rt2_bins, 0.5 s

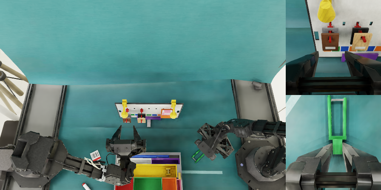R 77 -258 16, -18 20 -96, 74 67 0, 15. L 126 83 127, 97 0 -25, 0 -100 1, 46. Camera -147 -4 1031, 42 3 -91, 2 -100 -2

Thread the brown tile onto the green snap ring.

0 127 135 172 143 122 146 255 128 128 128 128 128 128 64
